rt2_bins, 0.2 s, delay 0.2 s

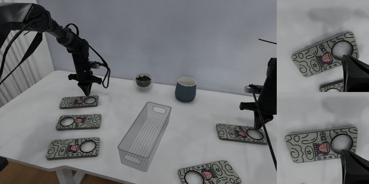R 440 -361 54, 1 0 -100, -2 -100 0, 0. L 486 304 54, 7 0 -100, -2 -100 0, 0. Camera -158 -91 516, 82 21 -54, 25 -97 0

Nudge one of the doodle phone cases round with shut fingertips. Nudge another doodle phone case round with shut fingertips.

0 128 127 117 128 128 128 255 127 128 116 128 128 128 255
